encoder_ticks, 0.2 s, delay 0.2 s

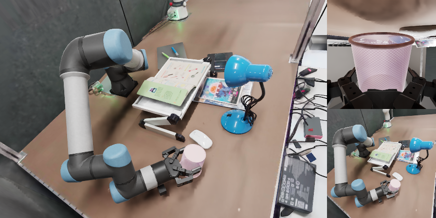R joints -238 -39 72 -57 -22 21, 630 -329 100, 60 79 -15, -79 61 0, 81. Camera 796 -599 729, -45 52 -72, 86 47 -20
-662,1610,2870,1401,1793,2292,81

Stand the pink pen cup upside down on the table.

-663,1622,2870,1393,1795,2292,41
